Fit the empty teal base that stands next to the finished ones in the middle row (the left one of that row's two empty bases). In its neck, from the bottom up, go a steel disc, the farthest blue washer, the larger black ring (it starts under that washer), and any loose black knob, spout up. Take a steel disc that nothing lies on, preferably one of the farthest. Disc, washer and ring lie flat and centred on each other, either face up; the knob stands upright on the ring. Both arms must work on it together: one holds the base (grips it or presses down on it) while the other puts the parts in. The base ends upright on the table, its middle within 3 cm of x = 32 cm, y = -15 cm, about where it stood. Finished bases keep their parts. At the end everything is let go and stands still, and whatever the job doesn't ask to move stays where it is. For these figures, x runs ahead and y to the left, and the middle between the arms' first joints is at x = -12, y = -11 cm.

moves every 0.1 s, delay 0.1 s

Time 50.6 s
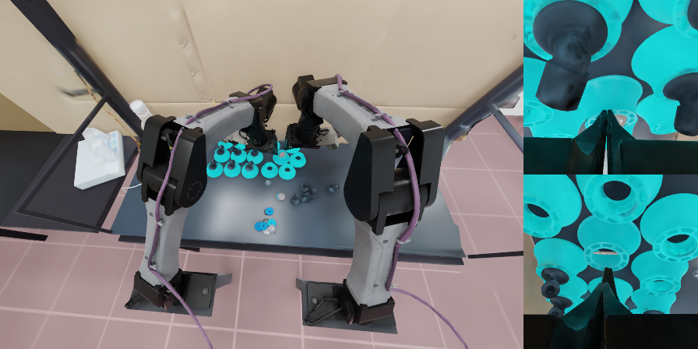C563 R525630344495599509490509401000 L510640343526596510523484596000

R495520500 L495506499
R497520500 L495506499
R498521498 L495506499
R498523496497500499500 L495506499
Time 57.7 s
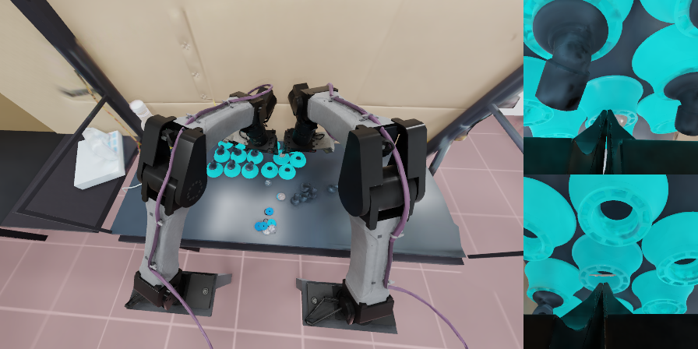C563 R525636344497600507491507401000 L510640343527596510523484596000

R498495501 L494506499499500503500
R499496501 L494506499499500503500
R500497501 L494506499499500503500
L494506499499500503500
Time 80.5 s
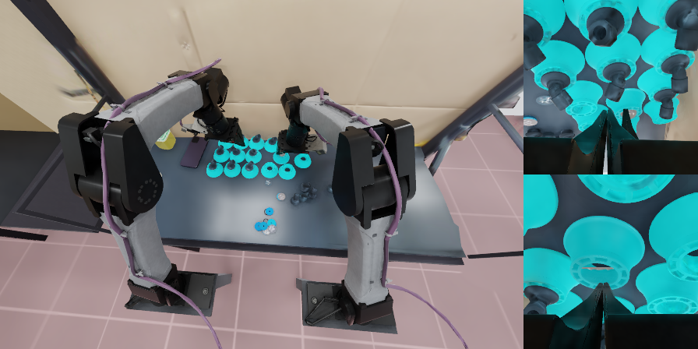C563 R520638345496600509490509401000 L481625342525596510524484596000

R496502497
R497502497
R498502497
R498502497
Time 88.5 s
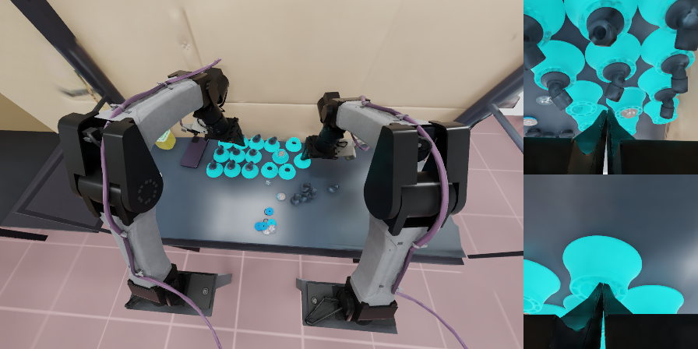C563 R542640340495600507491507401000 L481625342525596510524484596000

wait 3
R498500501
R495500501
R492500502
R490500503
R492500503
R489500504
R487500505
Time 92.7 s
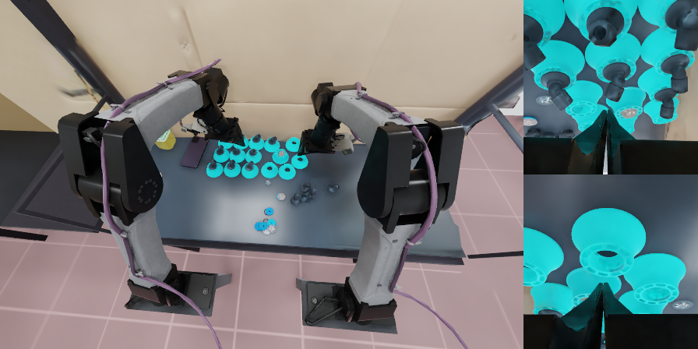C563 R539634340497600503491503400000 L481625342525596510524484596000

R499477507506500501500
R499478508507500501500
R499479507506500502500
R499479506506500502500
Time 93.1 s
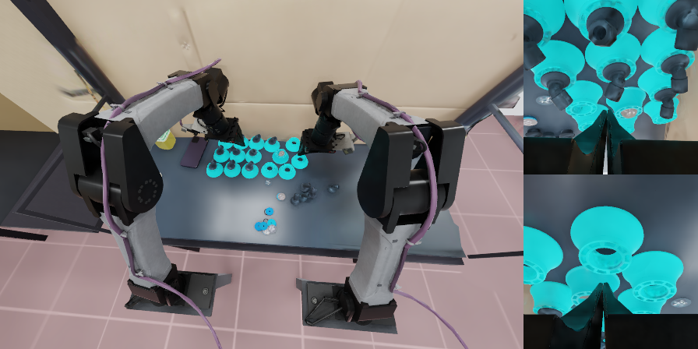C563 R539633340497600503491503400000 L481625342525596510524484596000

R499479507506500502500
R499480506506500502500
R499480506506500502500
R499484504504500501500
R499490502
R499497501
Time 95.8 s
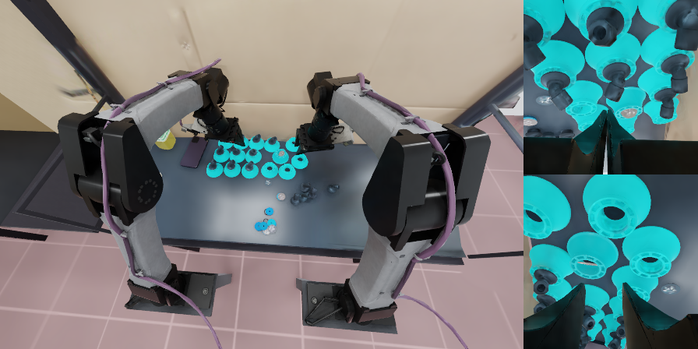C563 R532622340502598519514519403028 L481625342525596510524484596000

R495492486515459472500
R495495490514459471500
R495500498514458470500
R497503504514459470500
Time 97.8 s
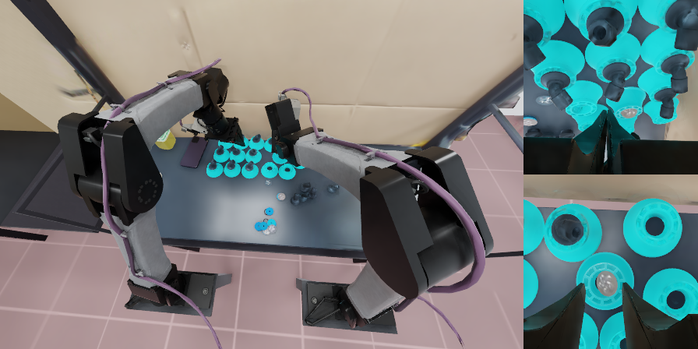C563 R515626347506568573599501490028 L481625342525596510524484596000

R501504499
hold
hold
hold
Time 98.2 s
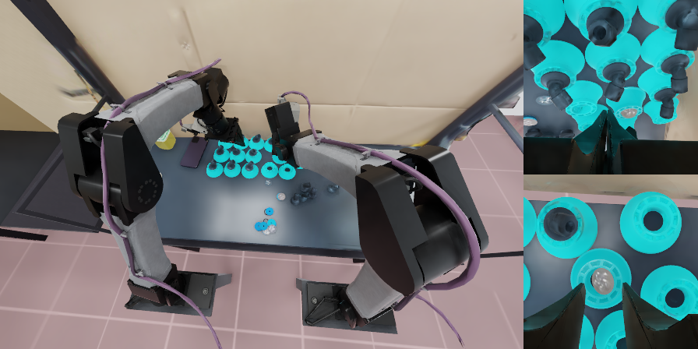C563 R515627347507568573599500490028 L481625342525596510524484596000

R497504502
R496507503
R496509502
R497507502
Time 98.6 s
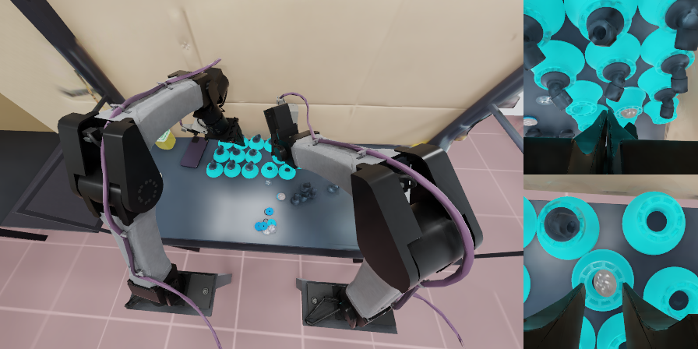C563 R514630347507569572600500490028 L481625342525596510524484596000

R498506502
R499505501
R500507499
R500506499
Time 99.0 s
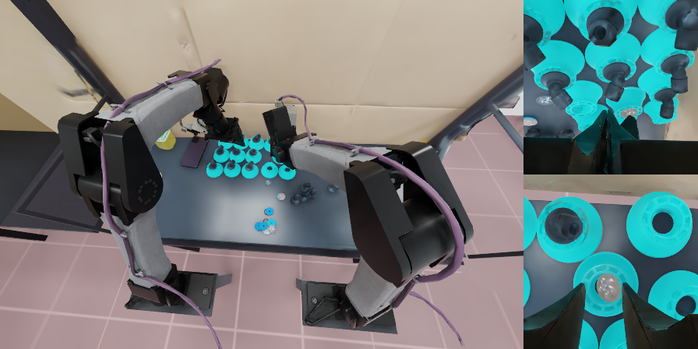C563 R514631348507568573600500491028 L481625342525596510524484596000

R500505500
R500504500
R500503500
R500503500
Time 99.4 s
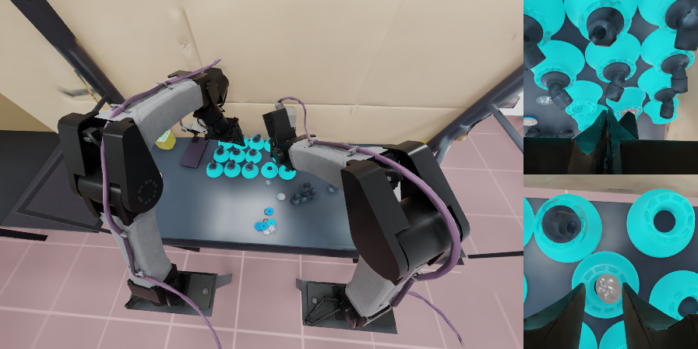C563 R514632348507568573600500490028 L481625342525596510524484596000

R500502500
R500502499
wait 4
R500501500
hold
R500502500
R500502500
hold
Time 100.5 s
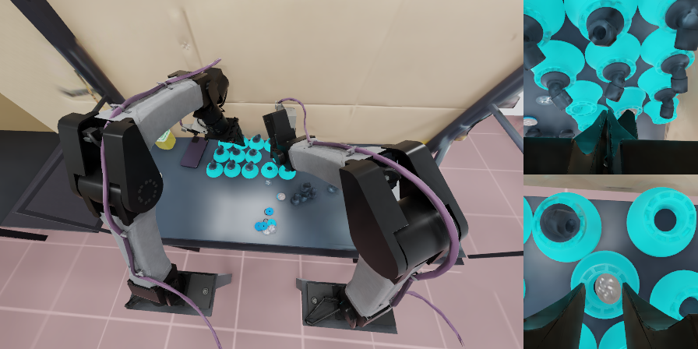C563 R514633348507568573600500490028 L481625342525596510524484596000

hold
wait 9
R500500500500500500494
R500500500500500500494
hold
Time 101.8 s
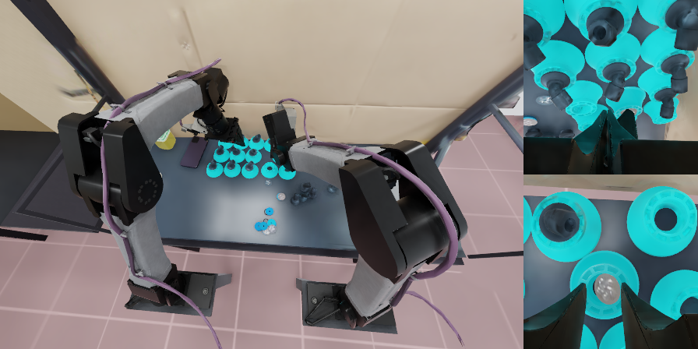C563 R514633348507568573600500490023 L481625342525596510524484596000

hold
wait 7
R500500500500500500492
R500500500500500500492
R500500500500500500495
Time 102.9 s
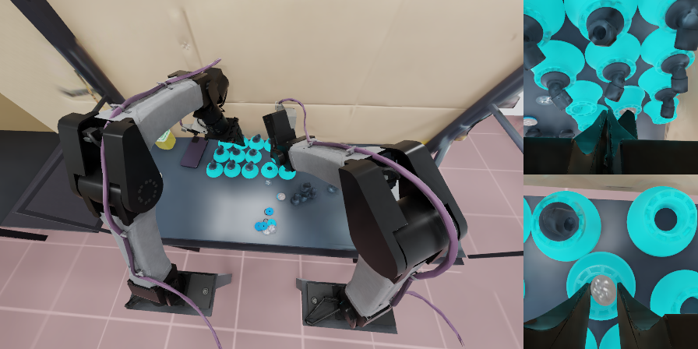C563 R514634348507568573600500490016 L481625342525596510524484596000

hold
hold
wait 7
R500500500500500500513
R499500500500500500513
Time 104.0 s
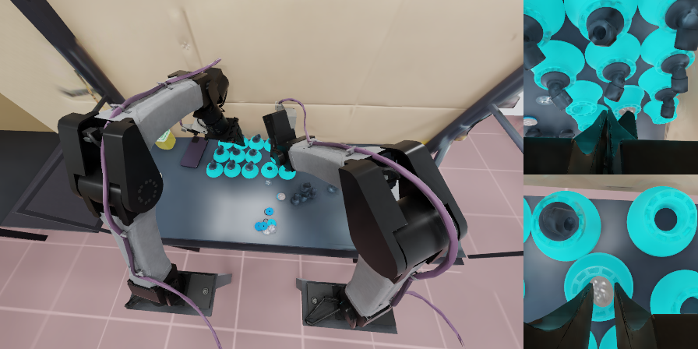C563 R514634348507568573600500490020 L481625342525596510524484596000

R497500500500500500517
R495500500500500500510
R493499500500500500506
R492498500
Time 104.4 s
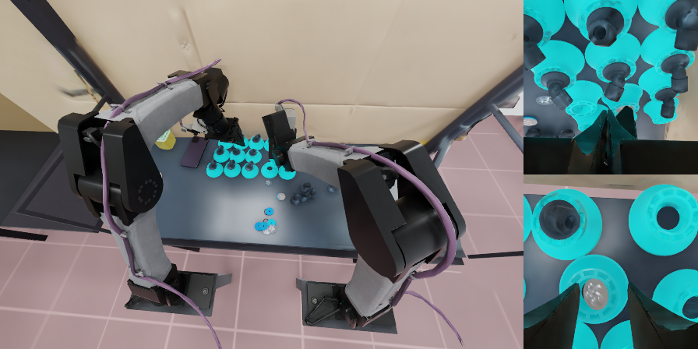C563 R513634347507569572600500490036 L481625342525596510524484596000

R494496501
R497496502
R498495503501501497500
R498496503501501494500
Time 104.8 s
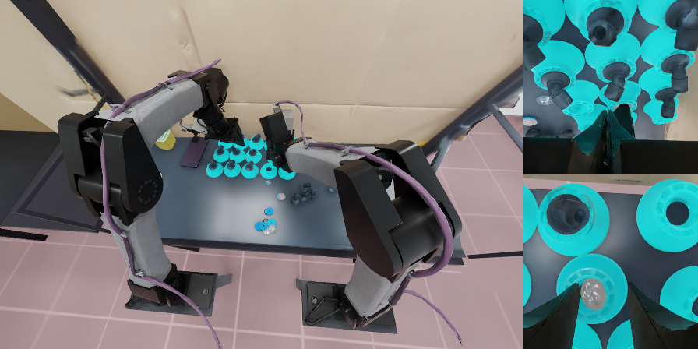C563 R512635347507569572600500490037 L481625342525596510524484596000

R498495503501500491500
R497493505501500490500
R498494506501499492500
R498494505501499495500
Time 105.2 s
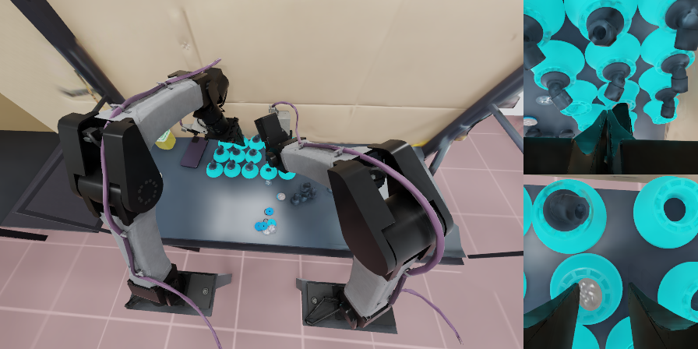C563 R512635346513568572599492489037 L481625342525596510524484596000

R498495505501499497500
R498495505
R498495505
R498495504
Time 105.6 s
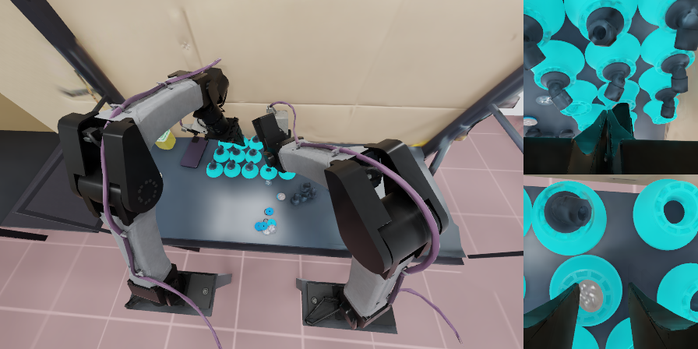C563 R512635347514568572599490489037 L481625342525596510524484596000

R499495503
R499495503
R499495503
R499496502
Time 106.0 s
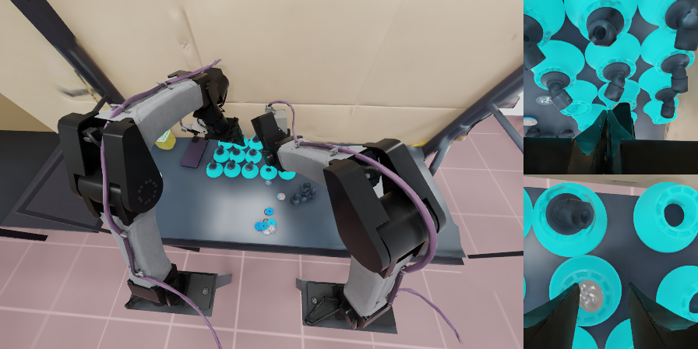C563 R511635347515568572599489490037 L481625342525596510524484596000

R499497501
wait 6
R500495500
R501491500
R500487500
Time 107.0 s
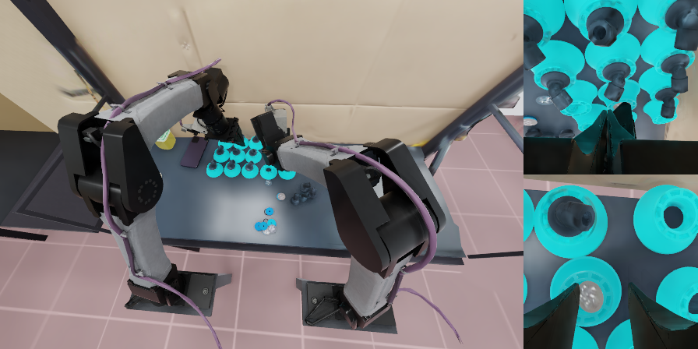C563 R511635347515568571599489490037 L481625342525596510524484596000

R500483502
R499481503
R499480503503500502500
R499481503503500502500
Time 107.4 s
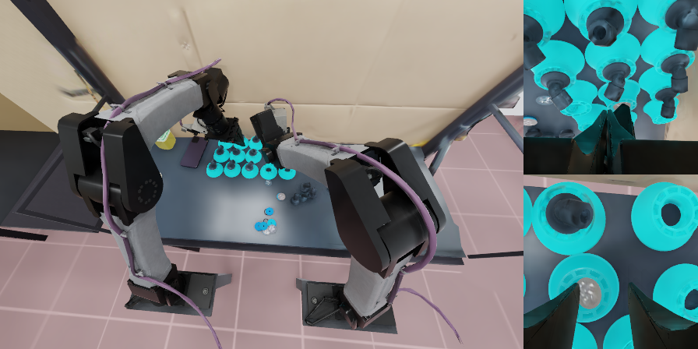C563 R511634347516569570599488490037 L481625342525596510524484596000

R499482502503500502500
R499482503504500502500
R499483503504500502500
R499483503503500502500
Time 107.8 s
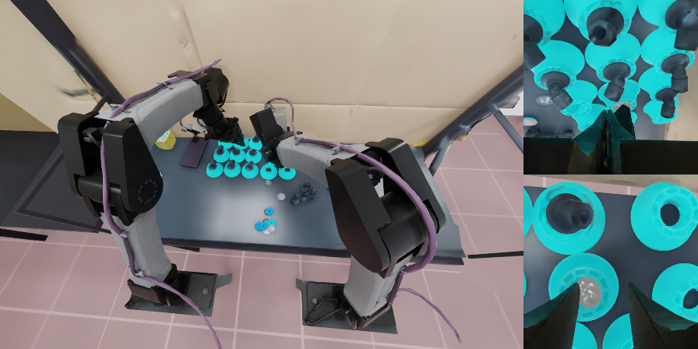C563 R512634347516570570599487491037 L481625342525596510524484596000

R499483503503500502500
R499485503503500502500
R500490502
R501497500
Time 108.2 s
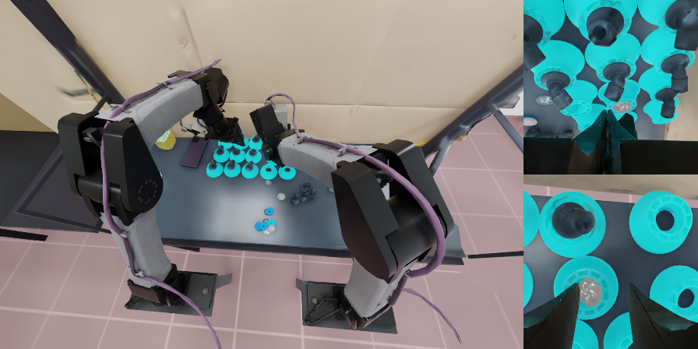C563 R511629347515568572599489490037 L481625342525596510524484596000

hold
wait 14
R498501498500500504492
R495501497500500508492
R493502496501500512495
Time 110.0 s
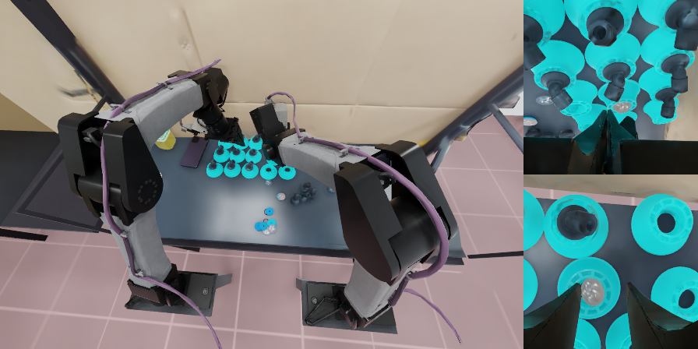C563 R510629347512568573599492491030 L481625342525596510524484596000

R493505495500500514500
R496508495499501513500
R499510496498502511500
R500511496498502508500
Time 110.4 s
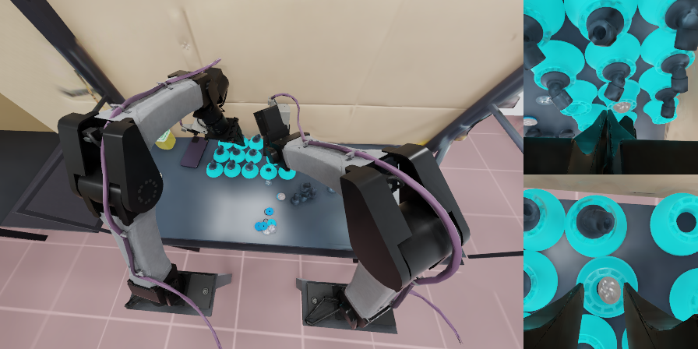C563 R508629347503567574600504492030 L481625342525596510524484596000

R501511496498501505500
R501511497498501503500
R502511497
R503511498
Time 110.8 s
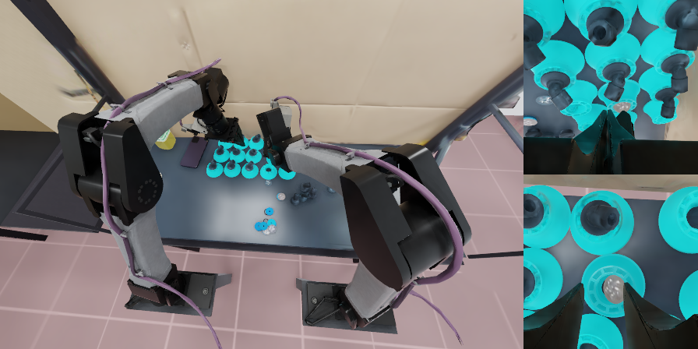C563 R507629347500567574599508493030 L481625342525596510524484596000

R504512497
R504512497
R505512496498502500500
R505512497498502500500
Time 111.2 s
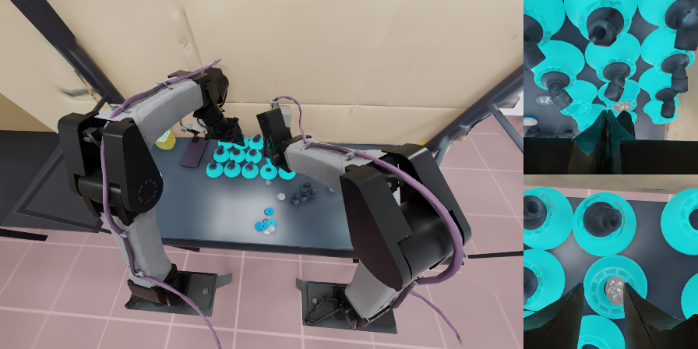C563 R507630347500567574599508493030 L481625342525596510524484596000

R505512496498502500500
R504509498
R503507498
R501506499
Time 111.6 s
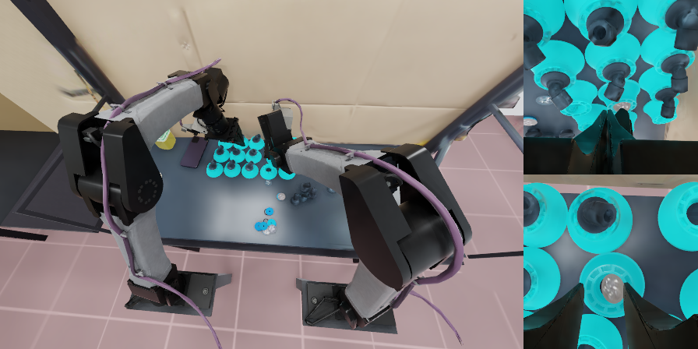C563 R508631346500567574599509491030 L481625342525596510524484596000

R501506499
R501505500
R501505499
R501505499
R501504499
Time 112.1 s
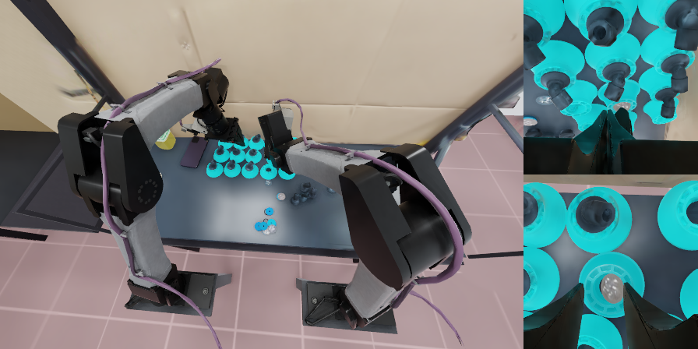C563 R508632346501568574599509491030 L481625342525596510524484596000

R501503500
hold
hold
hold
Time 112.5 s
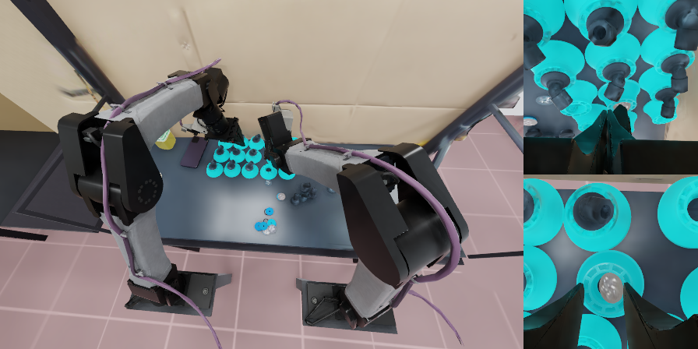C563 R508632346501568573599509491030 L481625342525596510524484596000

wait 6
R500499500500500500495
R500499500500500500495
hold
hold
hold
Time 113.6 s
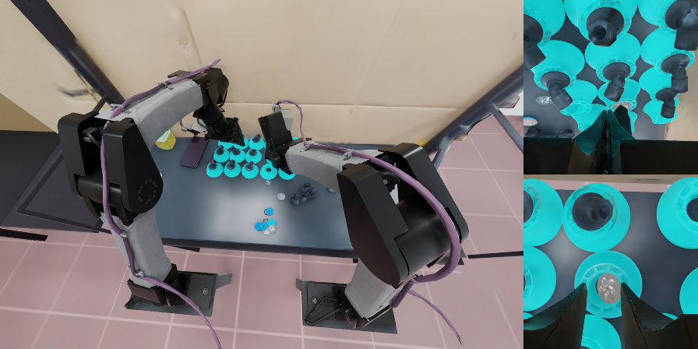C563 R508632346501568573599509491026 L481625342525596510524484596000

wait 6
R500500500500500500494
R500499500500500500494
R500499500
hold
hold
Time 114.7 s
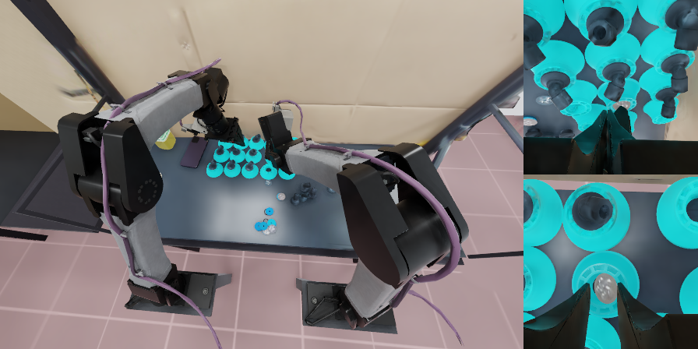C563 R509633346501568573599508491020 L481625342525596510524484596000

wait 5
R499499501500500500505
R499499501500500500505
R499499501
R499498502
R499498502
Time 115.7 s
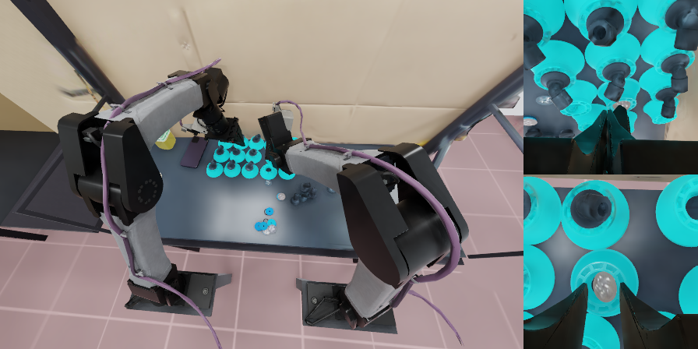C563 R509633346501569573599508491024 L481625342525596510524484596000

R499498502
R499494502501500500505
R500490502501500500505
R500486502
R499482504
R498480505
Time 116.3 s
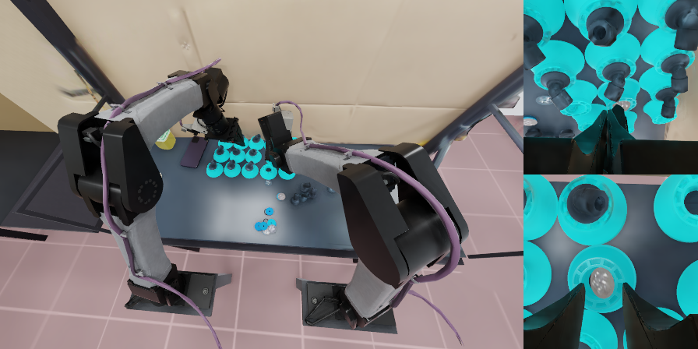C563 R509633345502570571599507490028 L481625342525596510524484596000

R498478505503500502500
R498479505504500502500
R498479506504500502500
R498479506505500502500
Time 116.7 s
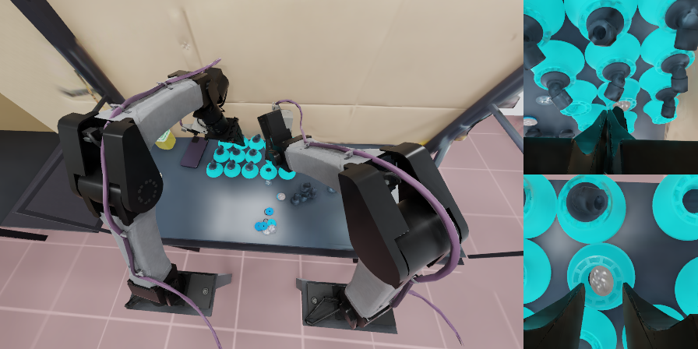C563 R509633345502571570599506490028 L481625342525596510524484596000

R498480506505500502500
R498480505505500502500
R498480505505500502500
R498483505504500502500
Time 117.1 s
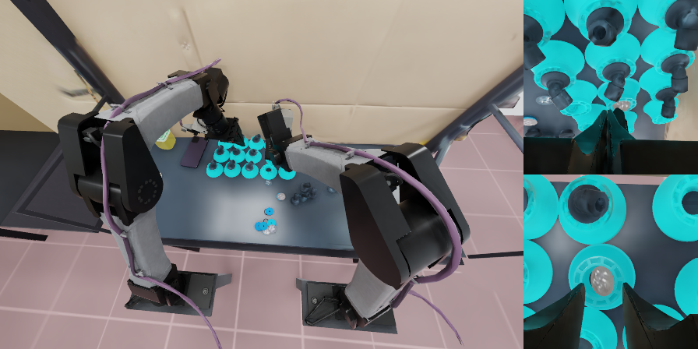C563 R509631345502570571599507491028 L481625342525596510524484596000

R499489504503500501500
R499495502
hold
hold
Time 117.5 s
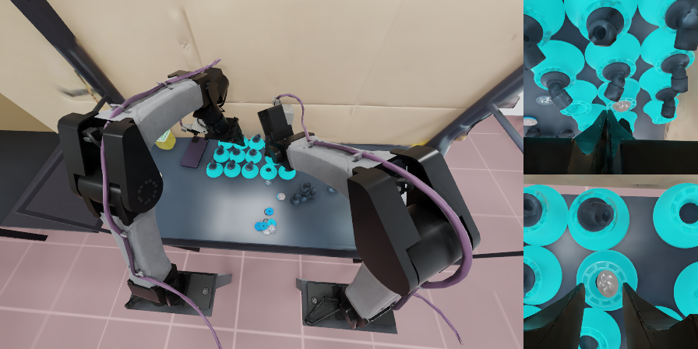C563 R509628346501568573599508491028 L481625342525596510524484596000

hold
R499500501500500506500
R499501501501500513500
R500502499500500519500
R501509491497499521500
R500516485494497523500
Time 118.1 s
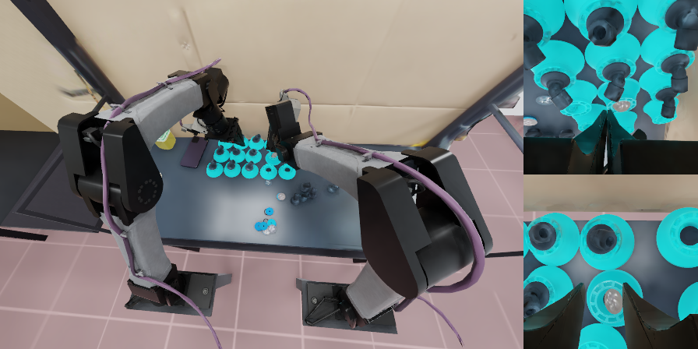C563 R510622350493562578597523490028 L481625342525596510524484596000

R497518483494496524500
R495519483493496517500
R493520483492496511500
R492521484493496506500
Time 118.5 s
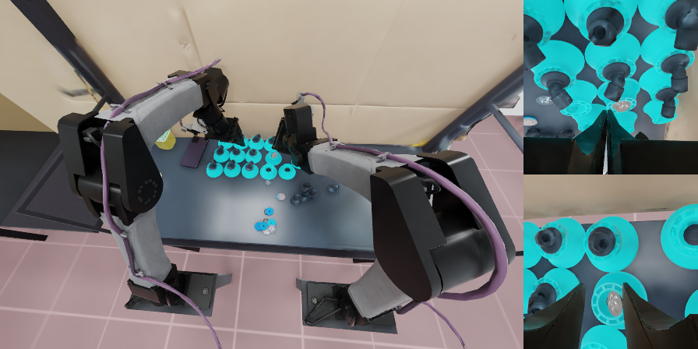C563 R512623350483560578591539490028 L481625342525596510524484596000

R495523485494497504500
R497525485494498502500
R498526486493498502500
R499527486493499501500
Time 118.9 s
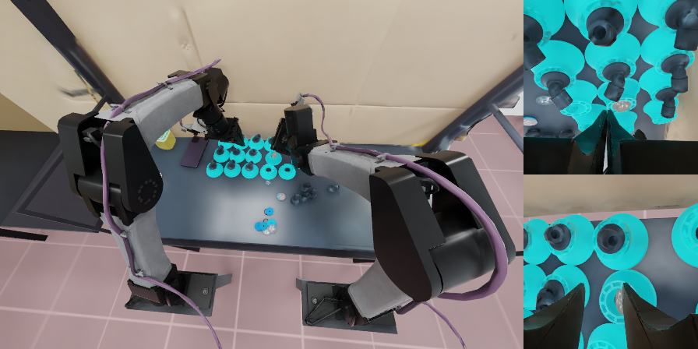C563 R511623350480558579591542492028 L481625342525596510524484596000

R499527486493498501500
R499528485492498501500
R499528485492498501500
R499528485492499501500
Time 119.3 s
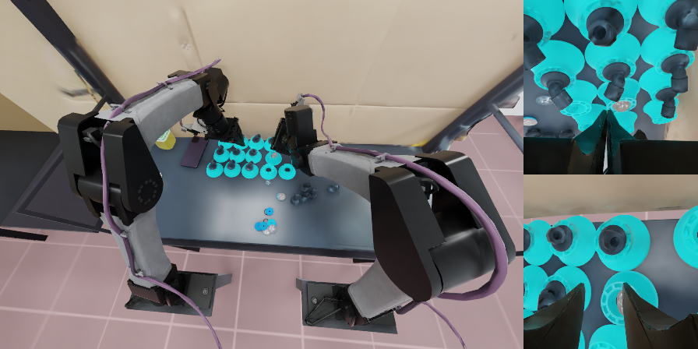C563 R511623350480558579590542492028 L481625342525596510524484596000

R500528485492499500500
R500528485492499500500
R499524488493498500500
R499518492495499500500
R499512495496499500500
